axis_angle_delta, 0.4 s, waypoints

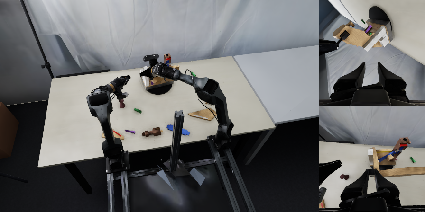R 401 32 260, 71 10 -69, 15 -99 1, 16. L 433 179 204, 69 -69 -21, 40 61 -68, 30. Camera -560 166 1146, 62 -12 -78, -18 -98 0

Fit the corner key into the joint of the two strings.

right position: -0.1 -0.1 -1.8; rotation: -0.49 0.81 -0.31 2.0; gripper: 0.0
left position: 0.3 0.4 0.2; rotation: -0.89 0.14 0.43 1.7; gripper: 3.0
